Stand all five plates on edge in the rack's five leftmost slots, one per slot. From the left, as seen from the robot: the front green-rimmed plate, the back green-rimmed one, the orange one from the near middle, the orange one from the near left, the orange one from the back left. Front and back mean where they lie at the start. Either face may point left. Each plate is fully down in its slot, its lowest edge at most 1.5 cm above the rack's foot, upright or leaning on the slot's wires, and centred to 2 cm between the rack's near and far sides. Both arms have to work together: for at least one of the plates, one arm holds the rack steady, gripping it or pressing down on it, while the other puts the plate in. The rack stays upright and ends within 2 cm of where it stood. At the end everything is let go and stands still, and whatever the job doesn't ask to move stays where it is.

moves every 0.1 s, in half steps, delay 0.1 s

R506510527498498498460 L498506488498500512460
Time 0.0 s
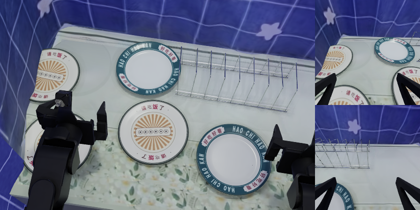C561 R577672329517535592598499482099e567671210 L456673348512536593599501487099e430671229

R517518556497498496460 L498508476496498525460
R518520564497498496460 L504508473495500523460
R522520565495498493461 L505506469495502523474
R524530563493498493477 L501506469494500529491
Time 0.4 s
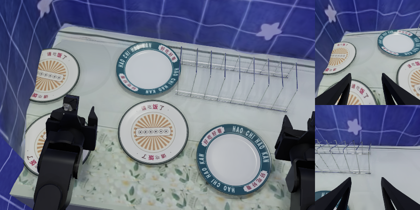C561 R578675339516536592599497484035e569670218 L455676344503542591598517489041e429670228

R521528560495498495492 L502502473496502525500
R517514534 L503504469496502527500
R511510508 L496508462493500537500
R510504500 L504512457491500536500
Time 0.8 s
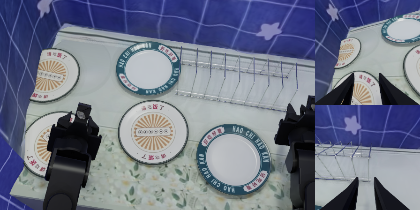C561 R580678346515538591599495485025e571670225 L455678339492546588592538488039e428670226

R508504499 L504512457491502536500
R506502499 L502510459491502536500
L502510459491502538500
L502512459491502538500
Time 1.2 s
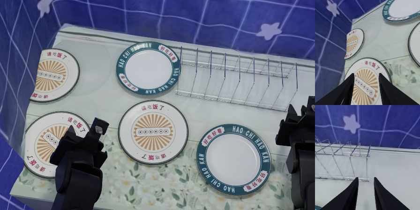C561 R581678346516538591599494485025e572670225 L454682331477549584578561486039e428670222

L504514459491502536500
L500516460491500538500
L500518460490500538500
L502524457487500536500
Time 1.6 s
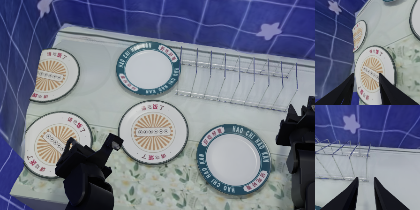C561 R581678346516538591599494485025e572670225 L453683325465545582562577484039e427669220

L502528457488500538500
L502530459487502534500
L503528465488502528500
L500522472492500526500
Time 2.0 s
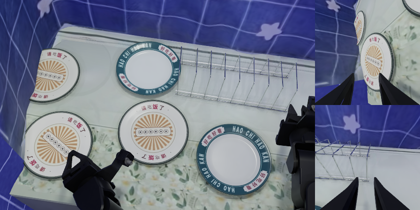C561 R581678346516538591599494485025e572670225 L453686318453540578542588479039e427669218

L499518482494502515500
L501518482494502511500
L497514480492500515500
L499516480492502517500
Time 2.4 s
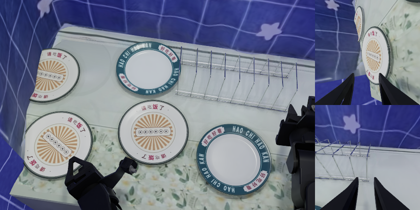C561 R581678346516538591599494485025e572670225 L453687315448537577532592477039e427669217

L499516480494502515500
L499516478492500517500
L497514482494500513500
L500512490497502507500
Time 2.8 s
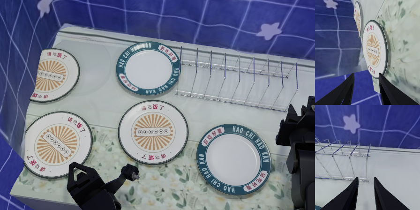C561 R581678346516538591599494485025e572670225 L453689312444534575523594474039e427669217

L501508492
L501508494
L499508494
L499508494
L499506494
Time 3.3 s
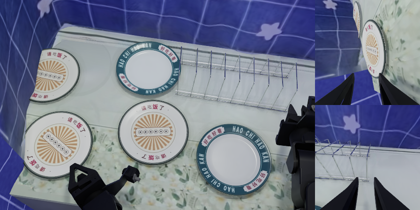C561 R581678346516538591599494485025e572670225 L453690312444534575521594474039e427669216

L499504496
hold
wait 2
R504506512 L493522507
R505510521 L486540512
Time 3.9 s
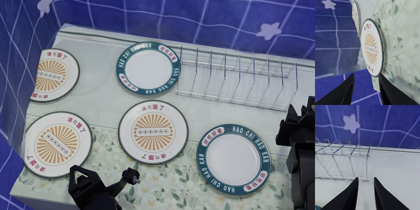C561 R581679346516538591599494485025e572670226 L453690311444534576521594474039e427669216

R505508521 L485538510
R504504526 L482528515
R504506528 L483520523
R503506522 L485514520
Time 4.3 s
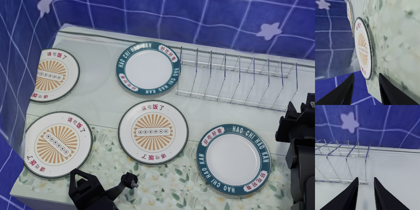C561 R582681350516538591599494485025e573669228 L451698311445534576520594472039e426668216

R501504522 L484504527
R501506522 L480504529
R502506524 L476506532
R501502522 L474506530
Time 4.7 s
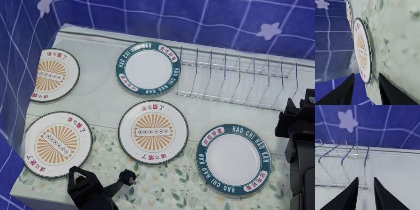C561 R583683354516538591599494485025e573668232 L450698314445534576521594473039e426669218

R500500500 L500500500500500500500
R500500500 L500500500
hold
L501498506
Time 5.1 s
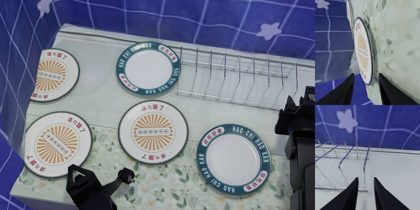C561 R583683355516538591599494485025e573668234 L450698314445534576520594473039e426669218

L501498506
L498496512
L492498517
L489500518
L485500522
L482500527
L480500525
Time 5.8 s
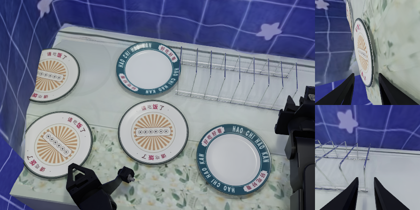C561 R583683355516538591599494485025e573668234 L449698316445534576521594472039e425669219

L481500521
L483500521
L485500518
L486500516
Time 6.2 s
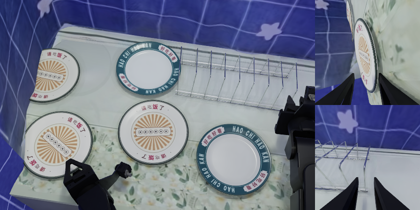C561 R583683355516538591599494485025e573668234 L447698318445534576520594472039e425669221

L489500510
L491500509
L491500509
L491500509
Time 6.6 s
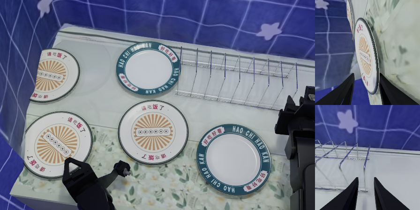C561 R583683355516538591599494485025e573668234 L447698319445534576520594473039e424669222

L493500507
L494500503
hold
hold
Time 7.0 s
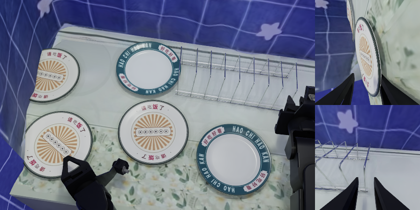C561 R583683355516538591599494485025e573668234 L446698320445534576520594473039e424669222

R500502514 L498500500500500500461
R500502526 L498500500500500500461
R499502522 L501466494502502500475
R496498515 L504440489502502498495
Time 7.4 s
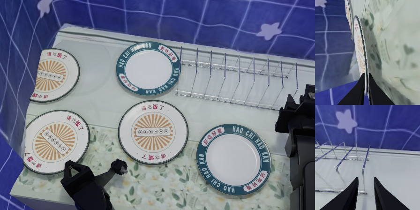C561 R584683358516538591599494485025e574668235 L445699319444535575519594470003e423668222

R493504505 L504436487505500495500
R492506503500500500475 L505440481507500495500
R492504503500500500475 L502454473
R492504503498500500487 L500456474
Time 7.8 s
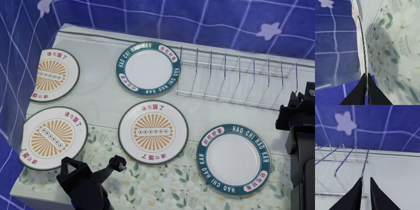C561 R584683358516537591599494485002e574667236 L445690318444535576519594471003e421668221

R496502503 L503460479
R496502503 L503464481
R496502501 L504470483
R496502501 L502474484
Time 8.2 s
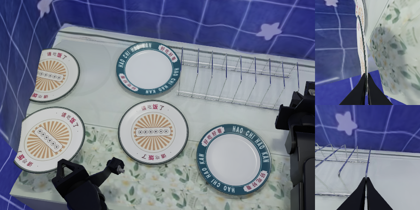C561 R584683358516537591599494485002e574667236 L445685315444534576519594472003e420667219

R496502501 L502474486
L504474483e507498477
L504478485e509498476
R498504500 L504482487
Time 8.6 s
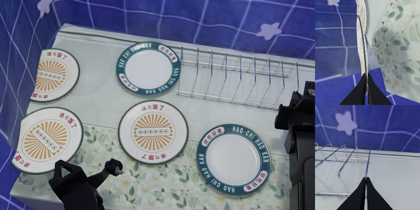C561 R584683358517537591599494485002e573667237 L443683314444534576519594471003e419666217

R498506500 L507486491
R498506500 L509486491
R498506498 L509488491
R500506498 L507492493
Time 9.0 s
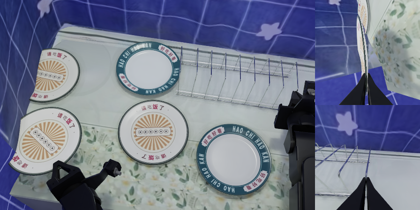C561 R583683358516537591599494485002e573667237 L444682313445534576520594472003e420666216

R500504498 L504496497
R500504498 L502496498
R500504498
R500504498
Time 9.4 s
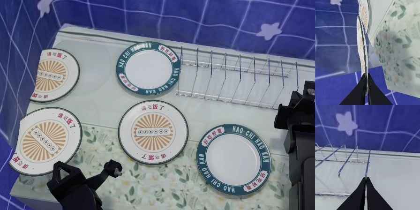C561 R583683358516537591599494485002e573667237 L444681313445534576520594473003e420666216

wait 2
L511500504501502496498e503502506
L541496516508506483498e509506519
L584490534513512464498e520514539
L626484548516518447498e534520564
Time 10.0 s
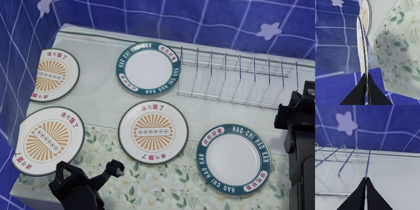C561 R583683358516537591599494485002e573667237 L451681314452538579531592475003e422667219

L655464564521522436498e544522589
L673454559520524430498e549520600
L681446550517524427498e556514607
L684438539515526427498e559508612
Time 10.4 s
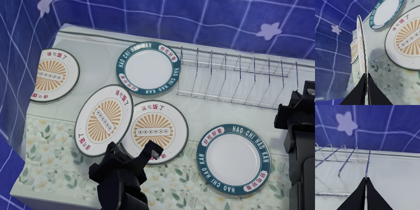C561 R583683359516537591599494485002e573667237 L483671324485542589572566480003e431670234

L676432528512524429498e562498614
L664436516505524437498e562490614
L651440506502522445498e561482608
L631448499499520454498e558478601
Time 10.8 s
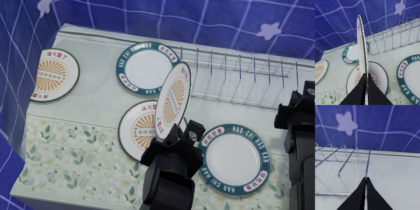C561 R583683359516537591599494485002e573667237 L515658326519538591593524471003e442670253

L613462495495518464498e552474587
L586474493494514477498e543474572
L564482496496510484498e533478556
L538492500499506494498e520484537
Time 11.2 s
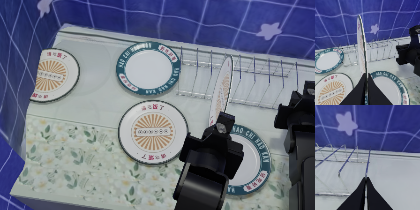C561 R583683359516537591599494485002e573667237 L533651323535536586593500462003e450666266

L519500505e509490521
L507506507
L505506509
L505504509
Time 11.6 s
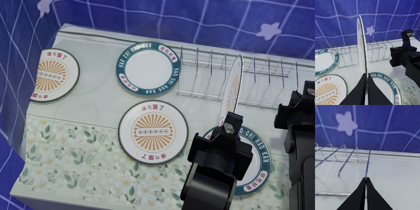C561 R583683359516537591599494485002e573667237 L534651323536535586592499461002e452665269

L505504509
L505504509
L503502506
hold
hold
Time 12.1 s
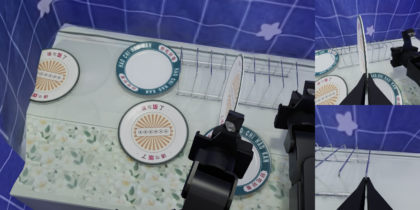C561 R583683359516537591599494485002e573667237 L535651324536536586592500461002e452665270

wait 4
L508520523
L515540544500498500498
L510544551500494502498
L507538558
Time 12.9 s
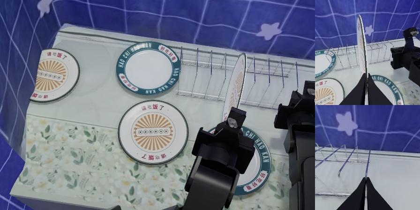C561 R583683359516537591599494485002e573667237 L538657330536535586592500461003e453664272

L510532565
L504526564e507482533
L502526564e507482533
L506528566
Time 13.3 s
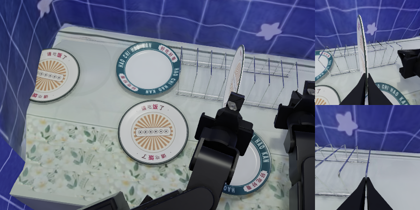C561 R583683359516537591599494485002e573667237 L540662340537535586592499461002e454662276

L503532558
L500530555
L503524548
L503522546
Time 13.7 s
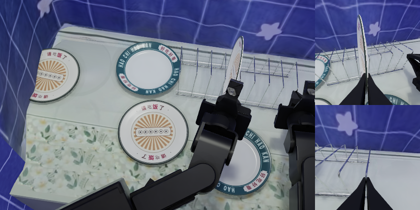C561 R583683359516537591599494485002e573667237 L542668351536535586592500461003e457659280

L499516536e508484523
L498516525e503486520
L499512518
L498520514
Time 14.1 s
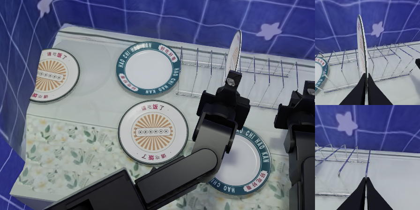C561 R583683359516537591599494485002e573667237 L542670357536535587593499462003e458657283

L496522513
L497512509
L499508506
L499514504e499494508
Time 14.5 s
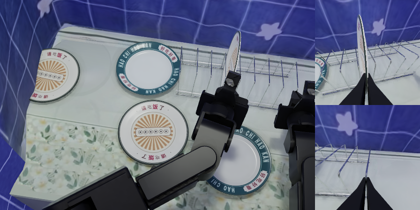C561 R583683359516537591599494485002e573667237 L542673358536535587592500462003e459656284

L499518504e499494508
L496516503
L492514499
L494512499
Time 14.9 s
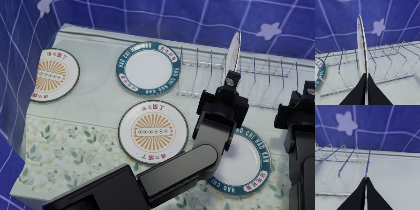C561 R583683359516537591599494485002e573667237 L543674359535534587593499462003e459656285

L494512499
L494512499
L494512499
L496512499
L496510499
L497508496
L498506498
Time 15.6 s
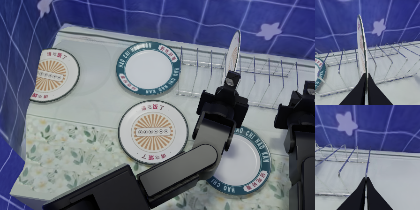C561 R583683359516537591599494485002e573667237 L543674359535534587593500462003e459656285

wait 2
L500502500498500500514
L500502500498500500514
L500500500500500500512
L500494500
L500494500
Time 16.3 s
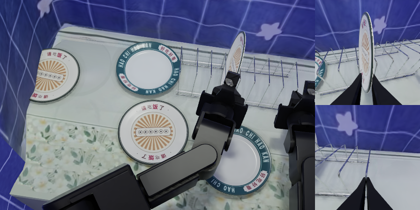C561 R583683359516537591599494485002e573667237 L543675359535536586593500463015e459656285

L502494500
L504494499
L492486475
L481478452
L479470430504502497523
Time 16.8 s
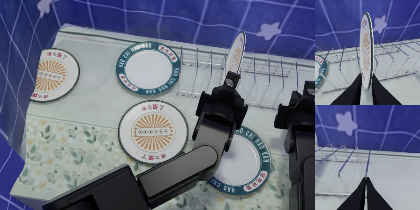C561 R583683359516537591599494485002e573667237 L541673356534536587593500463015e457656284

L481478428502502498523
L488480435500504498514
L496482462
L495456464
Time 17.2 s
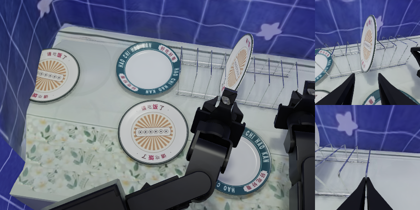C561 R583683359516537591599494485002e573667237 L539670345535536587593500462038e452659281

L487434455
L497440464503504493500
L504466485505504493500
L500494498e497494509
